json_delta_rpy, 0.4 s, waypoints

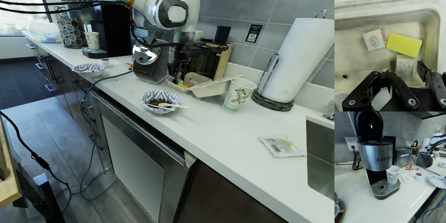R 741 -292 30, 4 0 -100, -98 19 -4, 47. Camera 207 -673 282, 64 52 -56, 67 -73 10

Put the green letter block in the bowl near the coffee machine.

{"arm": {"position": {"x": -0.5, "y": 0.5, "z": -0.3}, "rotation": {"roll": 0.0, "pitch": 0.1, "yaw": 0.0}, "grip": 0.04}}
